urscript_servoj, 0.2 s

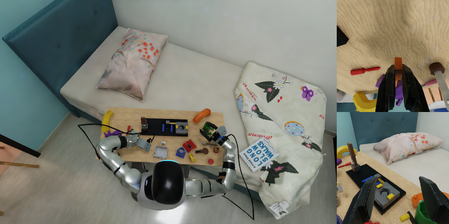R joints -16 -73 0 13 65 4 57, 333 -214 289, 67 74 0, 74 -67 0, 60. L joints -88 70 -104 -23 -12 37 -51, 254 205 152, 11 21 -97, -93 36 -3, 10. Camera -105 -14 1226, 48 1 -87, 6 -100 2
servoj([-0.2878, -1.2805, -0.0072, 0.2319, 1.1258, 0.0695, 0.9873]) # right
rq_move(61) # right
servoj([-1.5398, 1.2153, -1.8168, -0.3963, -0.2047, 0.6414, -0.8935]) # left
rq_move(224) # left

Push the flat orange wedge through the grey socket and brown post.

servoj([-1.5958, 1.2039, -1.9082, -0.4293, 0.0660, 0.3340, -0.8829]) # left
rq_move(255) # left
